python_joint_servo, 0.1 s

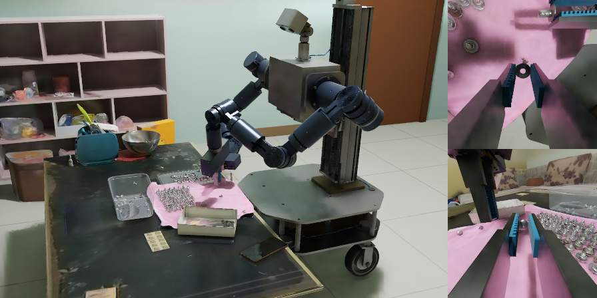R joints 130 -68 -13 88 -74 -41 -51, 395 -24 86, 67 73 -11, 72 -68 -9, 12. L joints -129 -111 140 -76 -36 106 -18, 386 47 84, -15 -26 -96, -71 -64 28, 18. Camera 958 1674 848, -33 -88 -34, -94 35 0
right.servo_j([2.261, -1.187, -0.232, 1.541, -1.291, -0.721, -0.895])
right.gripper.move(0.012)
left.servo_j([-2.257, -1.932, 2.450, -1.323, -0.623, 1.843, -0.322])
left.gripper.move(0.018)

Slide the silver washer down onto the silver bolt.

right.servo_j([2.290, -1.170, -0.246, 1.526, -1.398, -0.700, -0.780])
right.gripper.move(0.000)
left.servo_j([-2.249, -1.908, 2.401, -1.371, -0.654, 1.864, -0.353])
left.gripper.move(0.012)
